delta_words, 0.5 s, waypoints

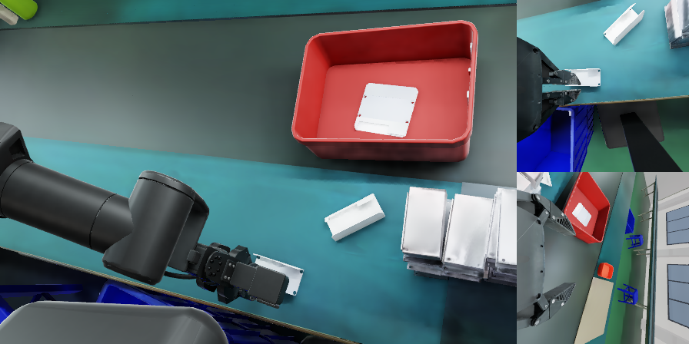R 173 647 314, -11 59 80, 99 1 13, 108. L -368 808 115, -1 100 -5, -35 -5 -94, 14. Camera 854, -39 85 35, 91 41 0

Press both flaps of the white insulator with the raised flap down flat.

L right 6 up 10 away 21 tipnear 7 tipleft 3 close 11
